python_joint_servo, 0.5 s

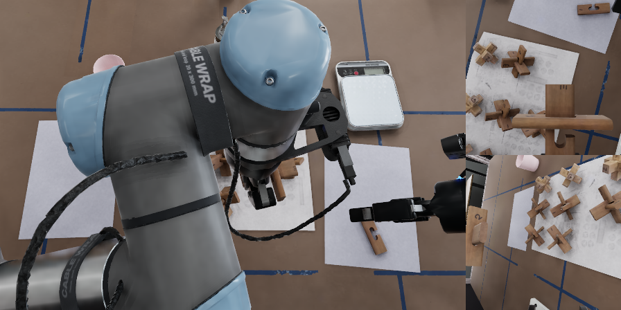R joints 33 -98 114 -10 120 86, 285 -241 239, 2 78 -62, 13 -62 -78, 45. L joints -24 -156 -104 -54 -105 3, 334 -53 299, 0 0 -100, -97 -24 -1, 28. Camera 182 -25 809, 34 -1 -94, 0 -100 1
right.servo_j([0.580, -1.704, 1.996, -0.182, 2.094, 1.508])
right.gripper.move(0.045)
left.servo_j([-0.427, -2.715, -1.815, -0.944, -1.831, 0.059])
left.gripper.move(0.028)

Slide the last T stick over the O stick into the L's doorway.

right.servo_j([0.344, -1.757, 2.147, -1.189, 1.795, 1.045])
left.servo_j([-0.375, -2.737, -1.815, -0.926, -1.786, -0.778])
left.gripper.move(0.000)
